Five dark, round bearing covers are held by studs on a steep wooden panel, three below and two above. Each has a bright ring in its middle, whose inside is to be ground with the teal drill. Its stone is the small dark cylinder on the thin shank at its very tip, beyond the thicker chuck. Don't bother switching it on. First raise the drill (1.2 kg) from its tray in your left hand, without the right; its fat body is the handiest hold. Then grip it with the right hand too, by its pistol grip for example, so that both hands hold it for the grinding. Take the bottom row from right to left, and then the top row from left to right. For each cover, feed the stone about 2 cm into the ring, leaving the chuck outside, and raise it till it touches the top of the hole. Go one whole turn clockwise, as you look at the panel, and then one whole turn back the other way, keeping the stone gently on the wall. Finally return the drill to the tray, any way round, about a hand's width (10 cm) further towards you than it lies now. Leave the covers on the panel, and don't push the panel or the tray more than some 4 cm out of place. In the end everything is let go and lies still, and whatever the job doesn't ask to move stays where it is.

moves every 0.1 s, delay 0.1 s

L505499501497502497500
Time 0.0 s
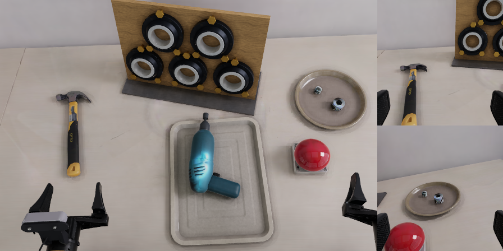C564 R583670301515519597598510483100 L421671300494519598599510504100

L509498503493504495500
L516497506488507491500
L522494508484510489500
L526494511482510488500
L527495513480509488500
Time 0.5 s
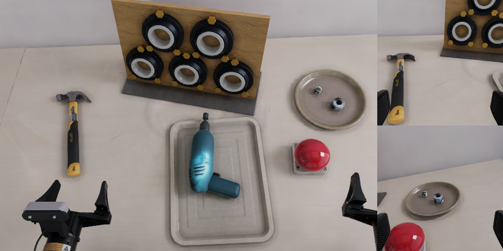C564 R583670301515519597598510483100 L427671302505535593600501494100

L530497516479508489500
L533499517478507491500
L537502519478505493500
L537505520478503497500
L527504516484500499500
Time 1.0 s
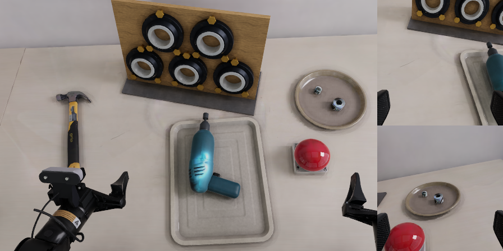C564 R583670301515519597598510483100 L440671308520561577598486486100

L528506515486500501500
L532510515486500501500
L536511516486500502500
L537514515487500503500
L538516513489499504500
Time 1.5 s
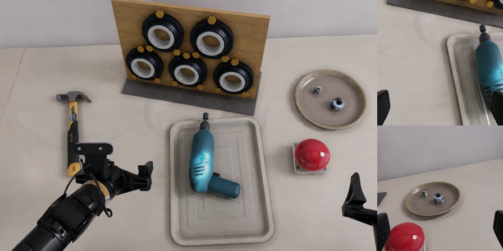C564 R583670301515519597598510483100 L453675314519576562598485488100

L539518512490499505500
L529513509493499504500
L529513507494499504500
L532517506495499505500
L537521505494499506500
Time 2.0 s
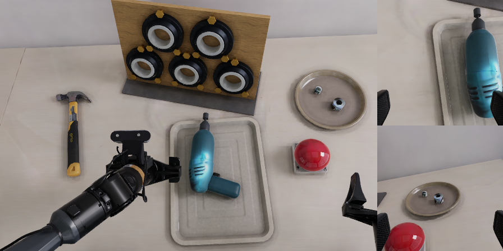C564 R583670301515519597598510483100 L465682317513583553599490490100

L529516504496499505500
L528517502497499505500
L528518501498499506500
L528519500499499506500
L525517500499499505500
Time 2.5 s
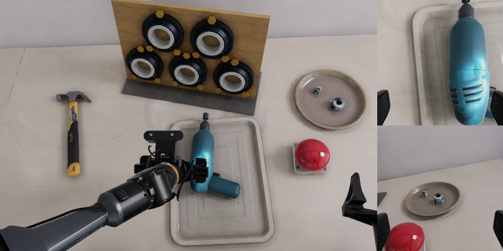C564 R583670301515519597598510483100 L479691318506587548600498491100

L517512500500499504500
L514509500500499503500
L512508499
L511508499500500503500
L510507499
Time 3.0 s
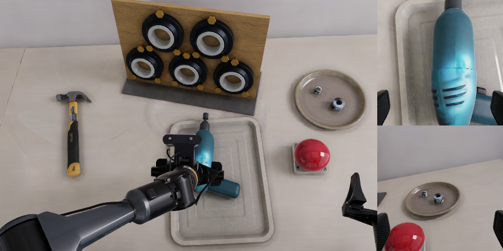C564 R583670301515519597598510483100 L485696318503588548600501492100

L509506499
L508505499501499502500
L508505500
L508505500501499502500
L505504500
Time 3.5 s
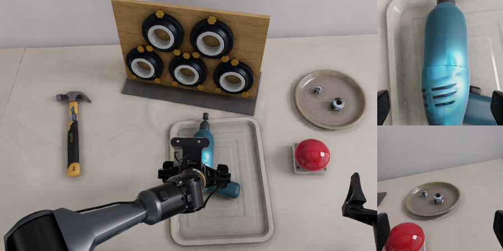C564 R583670301515519597598510483100 L488698317502588548600502492100

L503502500
hold
hold
hold
L502506505
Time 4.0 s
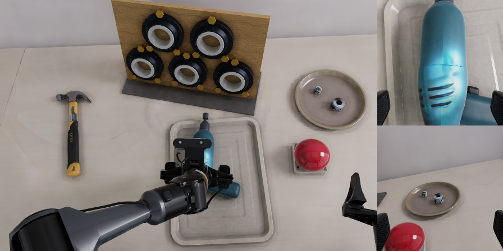C564 R583670301515519597598510483100 L489699317501588548600503492100

L503511511
L503520517501501499500
L503524520
L504523519501501496500
L502521515
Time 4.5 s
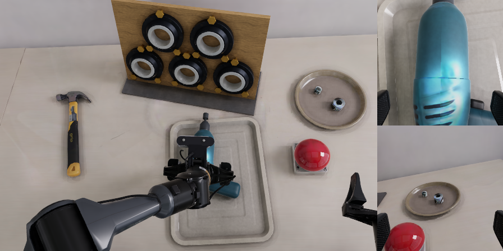C564 R583670301515519597598510483100 L489706323501587549600504491100

L501519512
L500517509
L499514508
L499511507
L500507505
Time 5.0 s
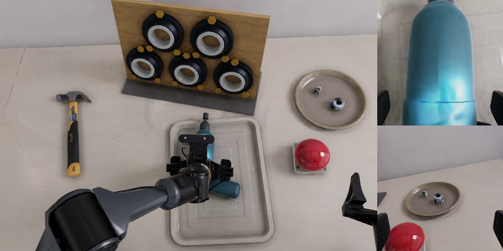C564 R583670301515519597598510483100 L490712326502587549600503491100

L500506504500500499492
L501507505500500499492
L500508506
L500507505
L501504504500500499460
